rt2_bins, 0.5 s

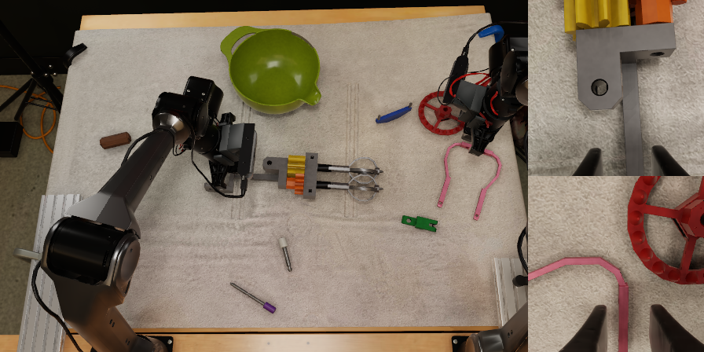R 406 -313 75, 11 7 -99, 93 -37 8, 22. L 354 118 57, -2 -44 -90, -99 10 -3, 25. Camera -33 17 968, 37 6 -93, 0 -100 -7

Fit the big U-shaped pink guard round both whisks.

0 127 118 126 121 136 125 200 128 128 128 127 128 127 193
